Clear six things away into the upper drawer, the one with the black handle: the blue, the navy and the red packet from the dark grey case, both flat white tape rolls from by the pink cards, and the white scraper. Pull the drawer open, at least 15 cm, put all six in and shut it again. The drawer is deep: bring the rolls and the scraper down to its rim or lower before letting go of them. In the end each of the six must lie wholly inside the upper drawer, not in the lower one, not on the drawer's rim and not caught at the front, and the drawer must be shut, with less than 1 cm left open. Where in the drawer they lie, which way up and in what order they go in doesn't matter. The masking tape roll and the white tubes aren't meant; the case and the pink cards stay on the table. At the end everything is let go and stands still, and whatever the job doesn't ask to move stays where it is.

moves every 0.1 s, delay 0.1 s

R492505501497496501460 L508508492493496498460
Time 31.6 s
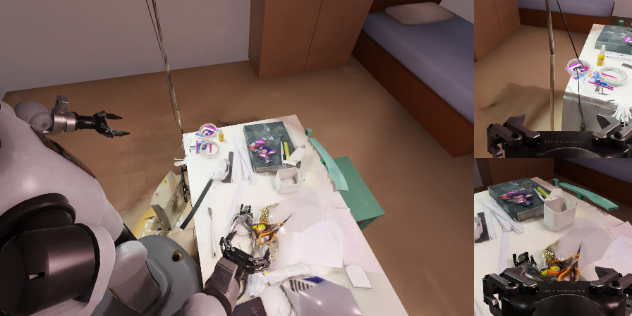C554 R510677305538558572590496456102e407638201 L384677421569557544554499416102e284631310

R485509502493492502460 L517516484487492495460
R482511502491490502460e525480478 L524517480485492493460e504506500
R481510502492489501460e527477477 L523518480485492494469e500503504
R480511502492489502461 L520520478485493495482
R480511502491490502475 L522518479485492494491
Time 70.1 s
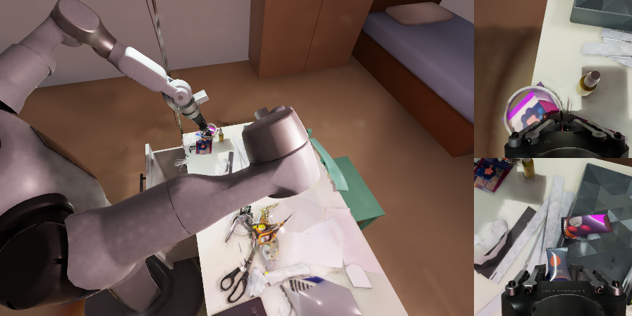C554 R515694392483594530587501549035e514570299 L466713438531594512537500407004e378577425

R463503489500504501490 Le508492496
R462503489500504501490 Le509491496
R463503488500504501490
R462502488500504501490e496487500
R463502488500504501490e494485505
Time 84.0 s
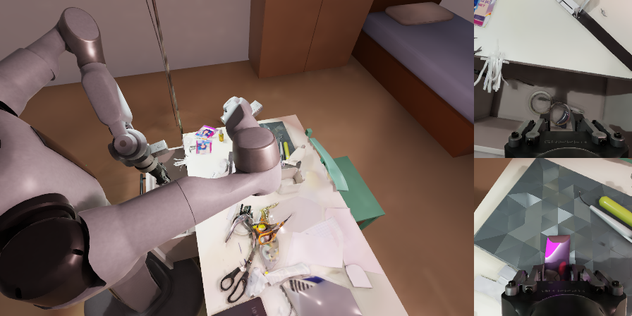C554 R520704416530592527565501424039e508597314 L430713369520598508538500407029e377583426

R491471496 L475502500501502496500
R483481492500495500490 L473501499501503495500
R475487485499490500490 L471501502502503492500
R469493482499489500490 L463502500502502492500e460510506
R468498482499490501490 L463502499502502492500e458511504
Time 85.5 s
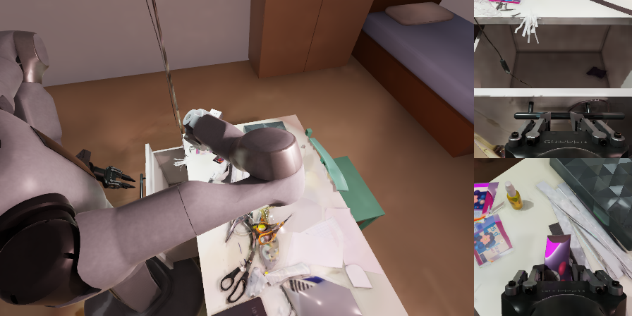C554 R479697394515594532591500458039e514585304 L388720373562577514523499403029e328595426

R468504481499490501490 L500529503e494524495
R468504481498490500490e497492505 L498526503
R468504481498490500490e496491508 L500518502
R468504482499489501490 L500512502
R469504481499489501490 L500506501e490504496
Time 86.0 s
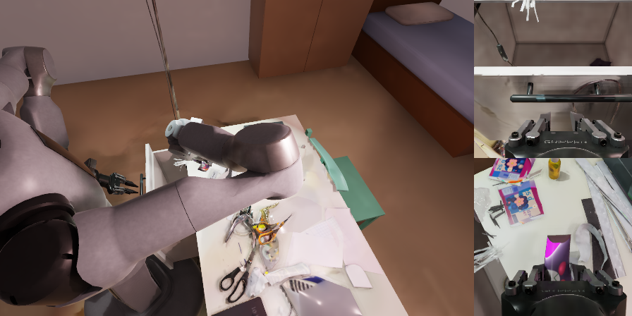C554 R463699385508594532597500475039e513583306 L387732373562577514522499403029e328605424

R468504480498490500490 L500502501e486501495
R467505481498490500490
R467505481498490501490
R468505480498490501490
R468505480499490501490
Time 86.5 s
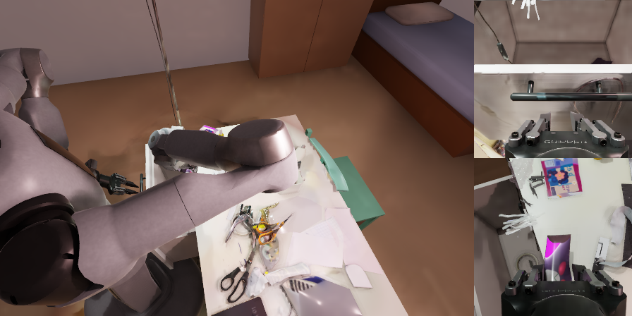C554 R448701376502595531600500493039e511584310 L387733374562577514523499403029e325606423

R468508480498490501490 Le492500497
R469511481498489501490 Le491500497
R472517484498489500490
R475523483498491500490
R482529488499495501490
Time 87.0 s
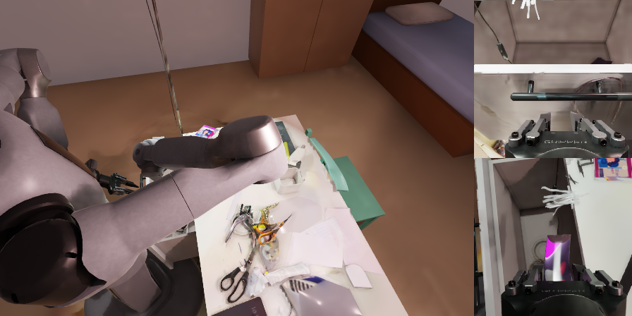C554 R434705368496596529599501510039e508587315 L387733374562577514523499403029e323606422

R489533492
R496532495
R498528497
R501523499 Le492500497
R501513499e495503507 Le492500497
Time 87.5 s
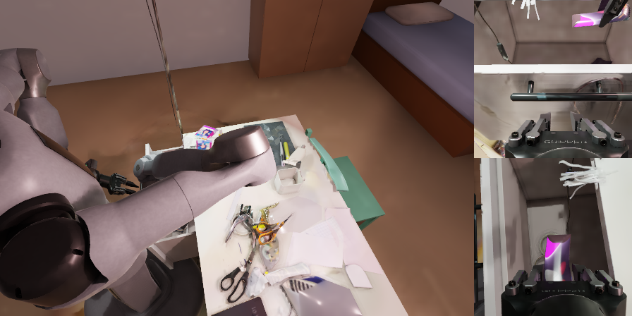C554 R428720365494596528599502515039e504598320 L387733374562577514523499403029e323606422

R501511499e495501507
R501511500
R501511500
R500509500
R500508500
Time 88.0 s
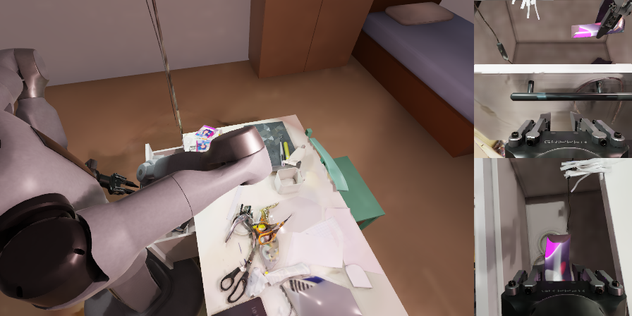C554 R429726365494596527599502514039e502600322 L387733374562577514523499403029e321605422

R500507499
R500507499
R500507500
R501506500e496500505
R500503500e497498504
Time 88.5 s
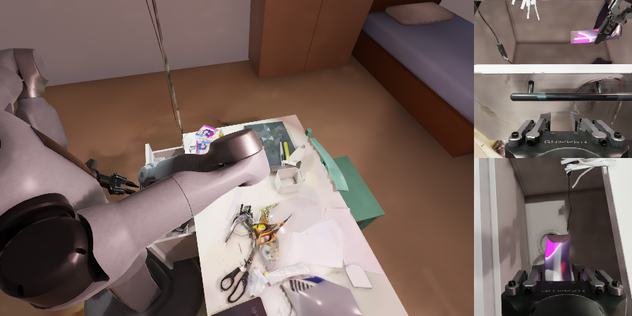C554 R428730365494596527599502514039e501602322 L387733374562577514523499403029e321605422

R501501500 Le495500498
Le495500498
hold
hold
hold
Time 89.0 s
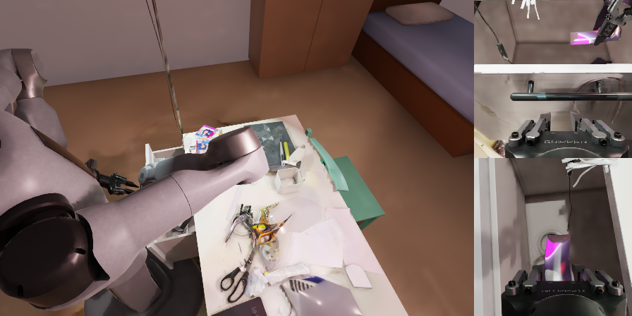C554 R428730365494596527599502514039e501602323 L387733374562577514523499403029e320605421

R501500500500500500514
R501500500500500500514
R501499500500500500511 L501500500
hold
R500484499 L510500502
R499470499 L520500504
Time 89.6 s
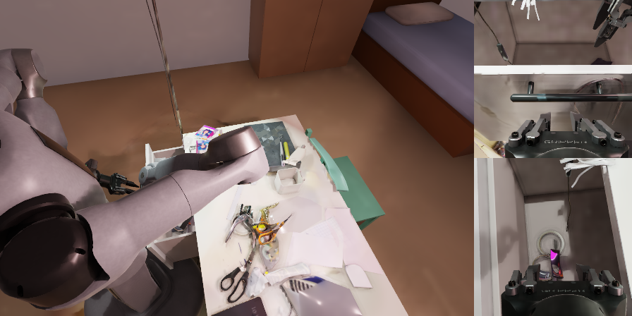C554 R429729365494596527599502514051e501601323 L388733374562577514523499403029e320606421

R498468501 L524498505
R499468500 L523498505
R500465499 L528497507
R500467500 L531495508e506503502
R505468496 L536494509e506503501
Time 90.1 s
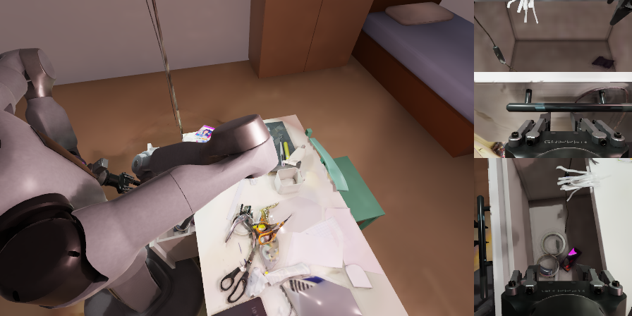C554 R429714364494596527599502514051e505590320 L396734376560579513523499403029e326607423

R510467492e514482478 L536494509
R508475494e512489481 L527495506
R509479492 L529496507
R514478487 L533498508
R516478487 L539496511
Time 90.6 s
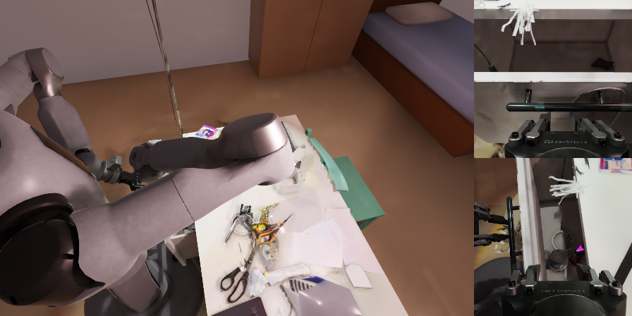C554 R434700360494596527599502514051e510582311 L409734378561578513523499403029e331609424

R514481487 L543493512
R510487491 L544493512502500497500e513506501
R506492494 L543493512e511507500
R502496497 L539494511
R500499498 L536495510
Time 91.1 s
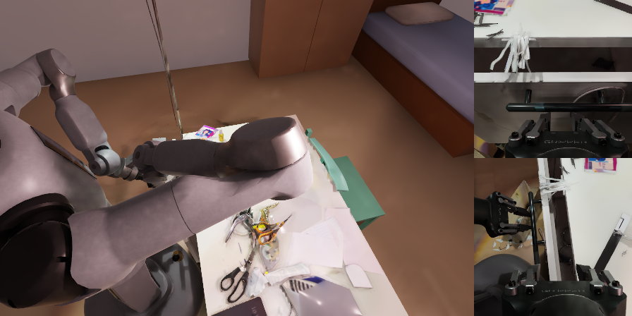C554 R440694356494596528599502514051e514575302 L424734382561578514523500403029e338611425

L529496508
L525496507
L517496505
L511496504
L504495502
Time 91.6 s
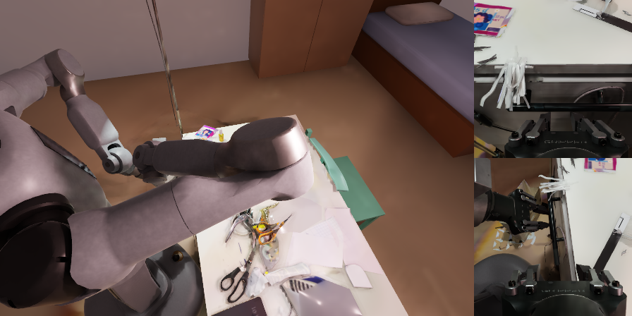C554 R440693356494596528599502514051e514574301 L436734385562578514523500403029e344612426

L499493501
L492485499e482493499
L488481498e477491499
L488483495
L494490496
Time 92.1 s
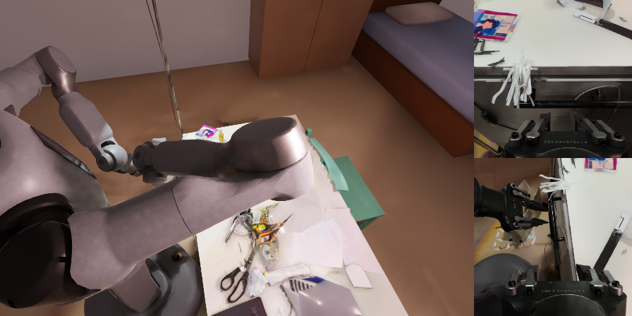C554 R440693356494596527599502514051e514574301 L432728385562577515523500403029e338610426

L494493498
L494492499
L493492499
L495493498
L496494499
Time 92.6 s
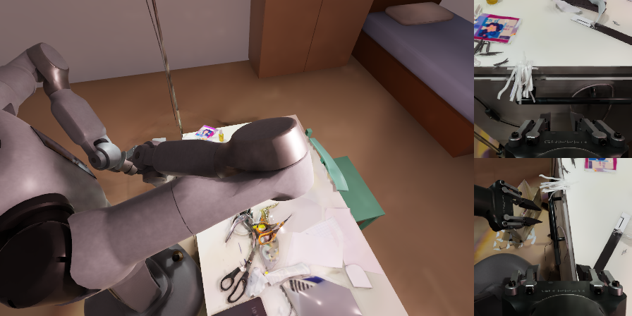C554 R440693356494596527599502514051e514574301 L429724384562577515523500403029e334607425

L496494499
L496495500
L496495499
L497496500
L499498500
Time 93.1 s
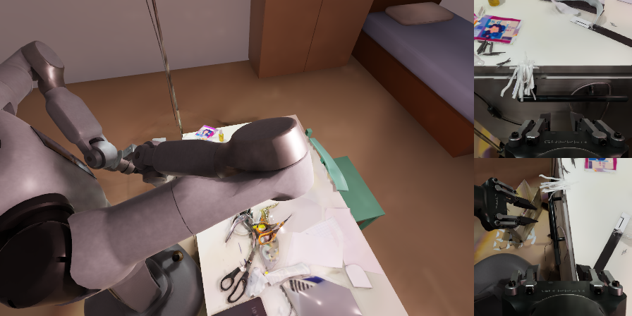C554 R440693356494596527599502514051e514574301 L427722383562577514523500403029e331606425

hold
hold
hold
hold
hold
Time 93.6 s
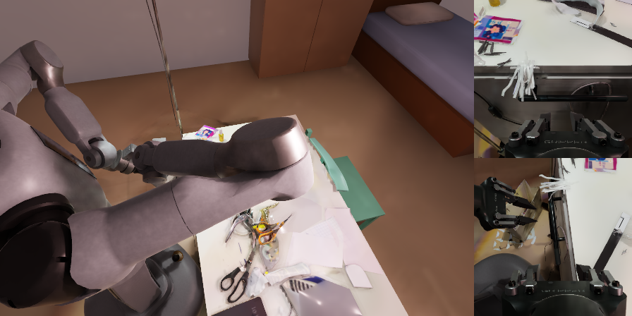C554 R440693356494596527599502514051e514574301 L426722383562577515523500403029e331605425

hold
hold
hold
hold
hold
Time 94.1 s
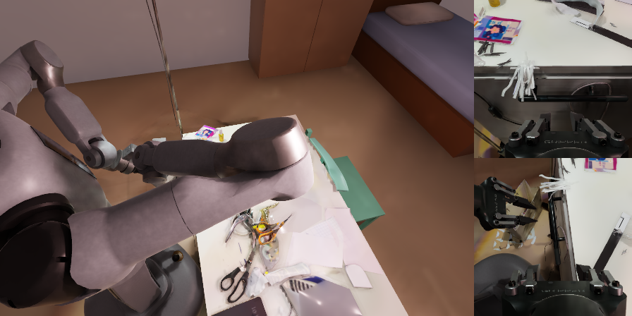C554 R440693356494596527599502514051e514574301 L426722383562577515523500403029e331605425

hold
hold
hold
hold
hold
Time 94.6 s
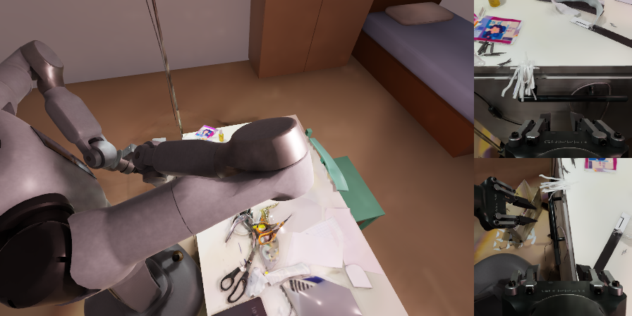C554 R440693356494596527599502514051e514574301 L426722383562577515523500403029e331605425

done
